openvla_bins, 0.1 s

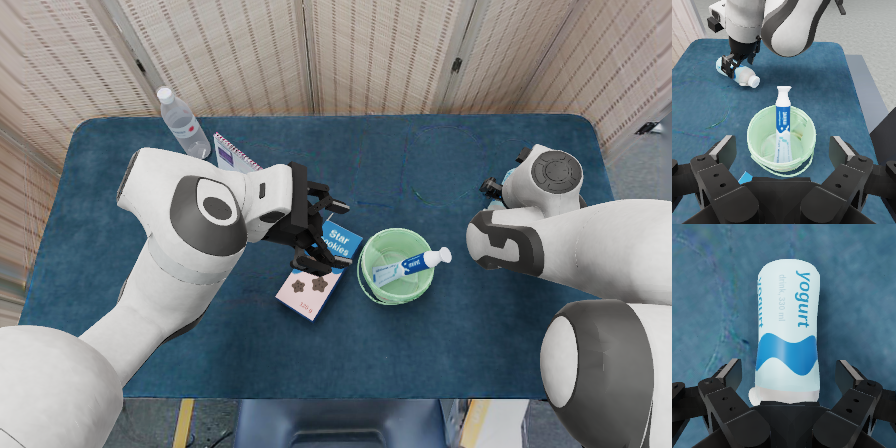R 394 -45 918, 20 10 97, 84 50 -22, 85. L 14 19 657, 77 23 59, 3 92 -39, 85. Camera 896, -2 -38 -92

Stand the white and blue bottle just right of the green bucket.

129 129 134 128 128 128 254 128 128 128 128 128 128 254
